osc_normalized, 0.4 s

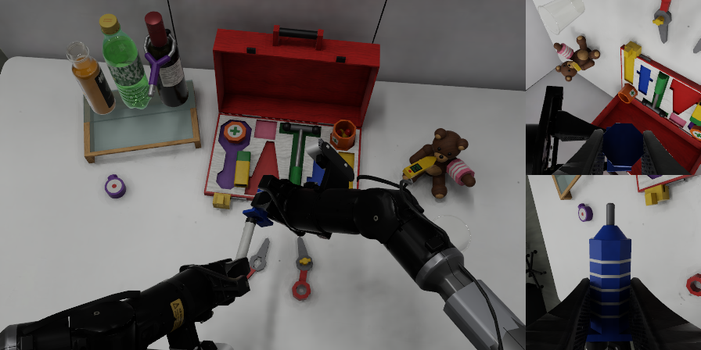R 294 4 229, 27 68 -68, -18 -66 -73, 24. L 190 35 243, 59 -52 -62, 4 78 -62, 23. Camera 4 -22 954, 42 4 -91, 10 -99 0

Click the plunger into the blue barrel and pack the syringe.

[-0.002, 0.003, -0.001, -0.004, 0.005, -0.002, 1.00, 0.000, -0.001, 0.002, 0.000, 0.003, 0.006, 1.00]
